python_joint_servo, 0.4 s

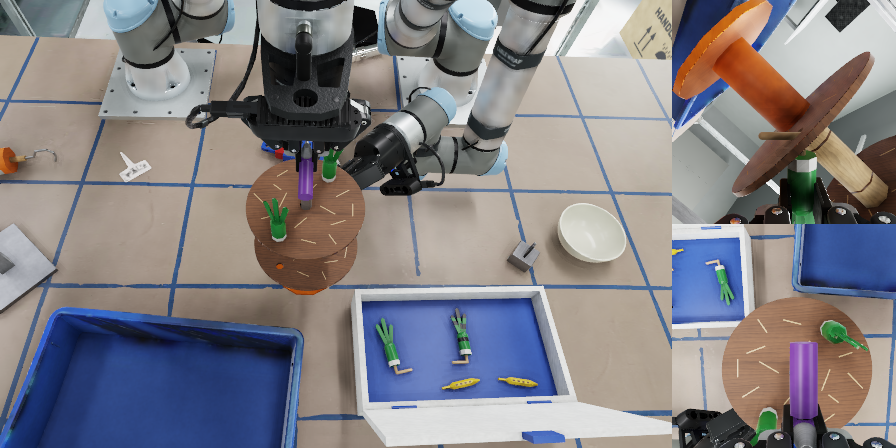R joints 114 -65 46 -72 -91 24, 558 7 408, 0 0 -100, -1 -100 0, 15. L joints -92 -128 -134 85 47 -137, 497 32 232, 71 -70 2, 48 50 72, 18. Camera 878 10 813, -50 6 -86, 2 100 6
right.servo_j([1.983, -1.128, 0.804, -1.258, -1.580, 0.413])
right.gripper.move(0.015)
left.servo_j([-1.611, -2.226, -2.330, 1.483, 0.824, -2.393])
left.gripper.move(0.018)

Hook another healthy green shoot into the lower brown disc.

right.gripper.move(0.000)
left.servo_j([-1.596, -2.216, -2.326, 1.469, 0.820, -2.653])
left.gripper.move(0.000)
